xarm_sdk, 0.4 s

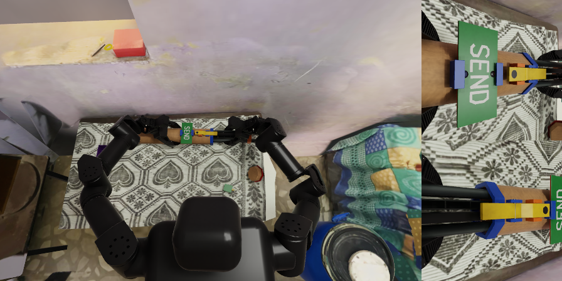R 506 -107 41, 5 61 -79, 100 -7 1, 60. L 522 139 37, -4 -71 -71, -100 6 0, 78. Camera 72 -13 1153, 35 -1 -94, -4 -100 -1
right.set_servo_cartesian([506.5, -106.8, 40.8, 178.9, -37.6, 86.8])
right.set_gripper_position(540)
left.set_servo_cartesian([521.9, 138.5, 37.1, -179.8, -45.2, -93.7])
left.set_gripper_position(701)

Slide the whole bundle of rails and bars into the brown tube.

right.set_servo_cartesian([508.1, -82.8, 34.3, 179.4, -39.3, 86.5])
right.set_gripper_position(447)
left.set_gripper_position(555)
